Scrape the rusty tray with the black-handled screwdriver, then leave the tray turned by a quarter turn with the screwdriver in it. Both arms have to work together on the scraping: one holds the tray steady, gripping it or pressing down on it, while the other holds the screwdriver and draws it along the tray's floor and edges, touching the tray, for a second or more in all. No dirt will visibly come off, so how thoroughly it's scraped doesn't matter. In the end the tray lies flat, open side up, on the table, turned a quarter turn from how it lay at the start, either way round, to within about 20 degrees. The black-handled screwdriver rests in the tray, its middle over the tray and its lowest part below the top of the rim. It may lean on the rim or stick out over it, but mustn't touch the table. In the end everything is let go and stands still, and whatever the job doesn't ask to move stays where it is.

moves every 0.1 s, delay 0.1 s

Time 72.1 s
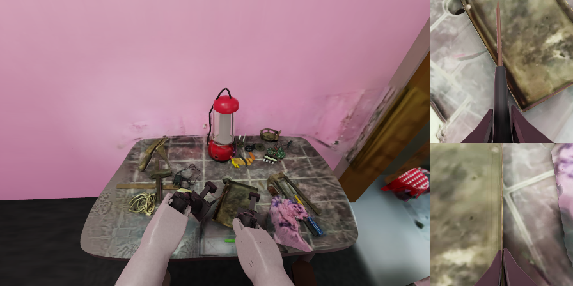C544 R540716359522581555593499464002e551650226 L496702363544581539566500425017e449649235 E500544

R499495504502509499498
R504495504502509498498e496498506 Le501500500
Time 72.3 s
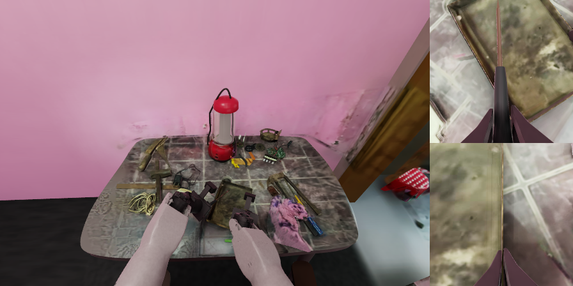C544 R539716359523581554592500461002e552650227 L496702363544581539566500425017e449649235 E500544

R494499501501509499498
R488499504502504501498e498498506 Le502500500
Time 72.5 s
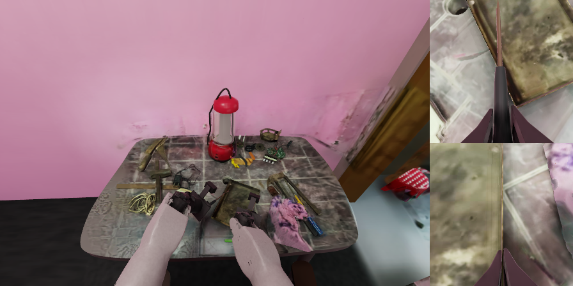C544 R539717358527581553590499456002e551649227 L496702363544581539566500425017e449649236 E500544

R491499503501506500498
R496497505502503500498e501499507 Le502500500
